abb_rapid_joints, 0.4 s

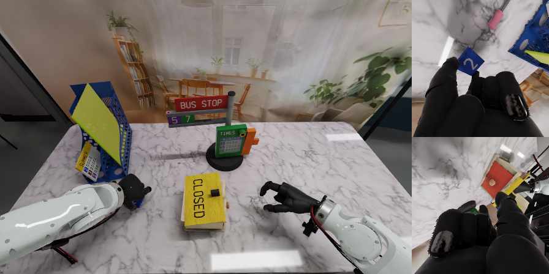R joints -118 -37 85 -103 -12 -25 5, 339 -207 125, -3 97 -24, -98 2 17, 38, tips 12 -113 201, 16 -163 199, -3 -121 122, 12 -123 89, 27 -118 103. L joints 62 -21 -22 -109 58 5 -21, 385 255 44, -7 0 -100, 98 -20 -7, 47, tips -23 105 221, -25 162 203, -22 118 121, -8 119 114, 8 117 107. Camera 90 -12 704, 68 0 -73, 0 -100 0
T_ROB_R: MoveAbsJ [-117.7,-37.3,85.0,-103.2,-11.8,-24.9,4.9], vmax, fine, tool0;
T_ROB_R: g_MoveTo 37.8;
T_ROB_R: Set_thumb [12.4,-113.2,201.0];
T_ROB_R: Set_index [16.2,-163.1,199.1];
T_ROB_R: Set_middle [-2.7,-121.3,121.6];
T_ROB_R: Set_ring [12.2,-122.9,88.8];
T_ROB_R: Set_little [27.4,-118.5,103.0];
T_ROB_L: MoveAbsJ [61.5,-21.4,-21.8,-109.3,57.6,4.9,-21.3], vmax, fine, tool0;
T_ROB_L: g_MoveTo 46.5;
T_ROB_L: Set_thumb [-23.5,105.2,220.8];
T_ROB_L: Set_index [-25.1,161.7,203.2];
T_ROB_L: Set_middle [-22.1,118.1,120.7];
T_ROB_L: Set_ring [-7.9,118.6,113.9];
T_ROB_L: Set_little [7.5,116.6,106.7];

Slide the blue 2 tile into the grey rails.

T_ROB_R: g_MoveTo 40.3;
T_ROB_R: Set_thumb [12.5,-113.2,200.9];
T_ROB_R: Set_index [16.2,-163.0,199.1];
T_ROB_L: MoveAbsJ [63.7,-20.8,-26.2,-107.9,43.2,11.0,-15.4], vmax, fine, tool0;
T_ROB_L: g_MoveTo 0.0;
T_ROB_L: Set_thumb [-23.7,105.0,220.8];
T_ROB_L: Set_index [-25.7,162.4,203.5];
T_ROB_L: Set_middle [-22.1,118.2,120.6];
